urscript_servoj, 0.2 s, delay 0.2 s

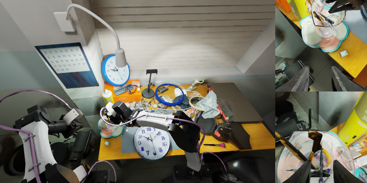R joints 55 116 82 -6 0 -3, 321 171 133, 44 63 -64, 84 -54 4, 27. L joints 36 71 67 -81 38 80, 224 320 227, 42 -45 -79, -73 -69 1, 27. Camera -66 27 822, 65 -4 -76, -6 -100 0
servoj([0.9561, 2.0254, 1.4298, -0.1017, -0.0014, -0.0578]) # right
rq_move(178) # right
servoj([0.6216, 1.2329, 1.1686, -1.4068, 0.6577, 1.4013]) # left
rq_move(177) # left

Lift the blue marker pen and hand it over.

servoj([0.8263, 1.9357, 1.5863, -0.5003, -0.1138, -0.2680]) # right
rq_move(177) # right
rq_move(175) # left
